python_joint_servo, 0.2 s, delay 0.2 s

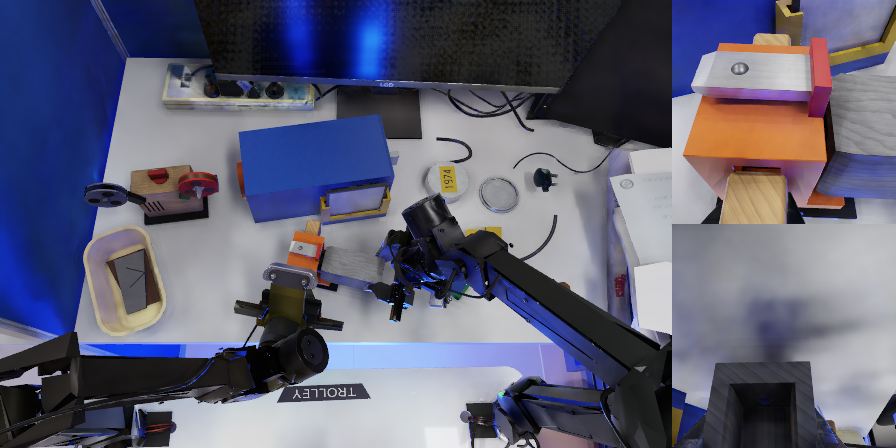R joints 31 81 46 -30 -21 139, 230 -94 61, 11 50 -86, -97 24 2, 46. L joints -74 90 31 12 -51 -40, 217 33 58, 85 -20 -49, -22 -98 2, 24. Camera 7 -2 856, 37 -3 -93, -2 -100 3
right.servo_j([0.542, 1.414, 0.802, -0.531, -0.364, 2.431])
right.gripper.move(0.046)
left.servo_j([-1.297, 1.571, 0.547, 0.213, -0.892, -0.701])
left.gripper.move(0.024)

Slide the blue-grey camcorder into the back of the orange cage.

right.servo_j([0.574, 1.449, 0.832, -0.509, -0.338, 2.462])
right.gripper.move(0.001)
left.gripper.move(0.000)
